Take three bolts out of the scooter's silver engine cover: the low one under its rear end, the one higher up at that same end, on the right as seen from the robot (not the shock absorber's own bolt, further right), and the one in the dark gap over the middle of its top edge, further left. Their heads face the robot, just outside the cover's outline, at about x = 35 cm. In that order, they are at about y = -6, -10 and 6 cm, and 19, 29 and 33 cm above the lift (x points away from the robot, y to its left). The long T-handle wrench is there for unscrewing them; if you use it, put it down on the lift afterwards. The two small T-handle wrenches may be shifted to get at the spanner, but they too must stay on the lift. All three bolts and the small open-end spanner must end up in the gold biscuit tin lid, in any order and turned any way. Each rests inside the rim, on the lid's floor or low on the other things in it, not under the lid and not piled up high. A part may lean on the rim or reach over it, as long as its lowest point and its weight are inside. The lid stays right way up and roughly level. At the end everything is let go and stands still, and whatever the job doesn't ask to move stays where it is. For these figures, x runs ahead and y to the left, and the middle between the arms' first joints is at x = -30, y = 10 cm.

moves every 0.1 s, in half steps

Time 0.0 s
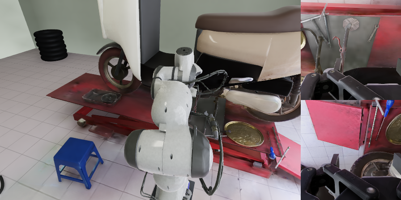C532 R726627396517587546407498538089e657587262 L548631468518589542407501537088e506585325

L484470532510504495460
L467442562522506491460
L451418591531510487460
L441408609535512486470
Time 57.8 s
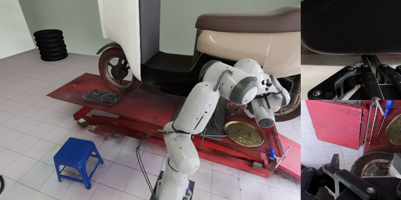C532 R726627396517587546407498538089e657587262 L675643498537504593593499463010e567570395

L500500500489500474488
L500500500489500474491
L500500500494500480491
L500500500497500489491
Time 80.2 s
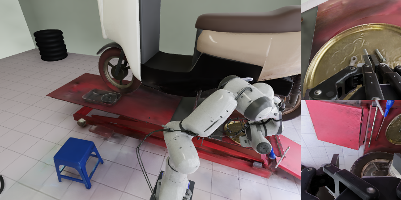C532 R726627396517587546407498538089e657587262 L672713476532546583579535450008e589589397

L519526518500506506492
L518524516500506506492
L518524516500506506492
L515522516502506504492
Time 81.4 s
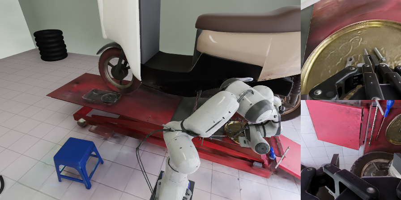C532 R726627396517587546407498538089e657587262 L674717479533547582577537448008e592593399

L503502503
hold
hold
hold
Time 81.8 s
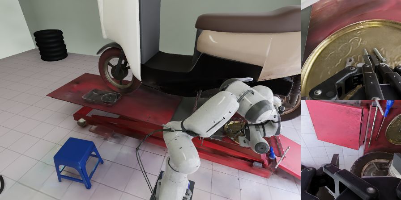C532 R726627396517587546407498538089e657587262 L674718479533547581576537447008e592593399

hold
hold
L500500497500500500514
L500500497500500500508
L500500497500500500508
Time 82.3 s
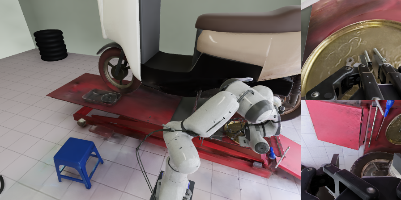C532 R726627396517587546407498538089e657587262 L674718479533547581576537447017e592593399

hold
hold
hold
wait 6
L497470486512506511500
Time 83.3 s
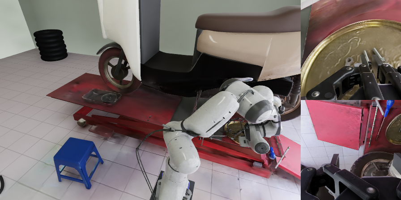C532 R726627396517587546407498538089e657587262 L674718479534547581576538447016e592593398

L495440473522512520500
L500410462532516527500
L498388458538516530500
L501378457541514532500
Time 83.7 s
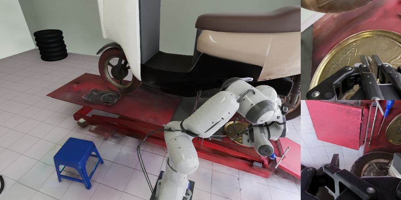C532 R726627396517587546407498538089e657587262 L678708474537540584564555445016e590589394

L501376460540512534500
L504378466541510535500
L507382471540508537500
L515384475540506537500
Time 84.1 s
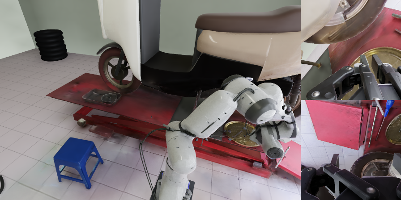C532 R726627396517587546407498538089e657587262 L684692467539530587547575453016e586584388

L520386478540504537500
L529386483540504537500
L539386487540504537500
L546388494540502537500
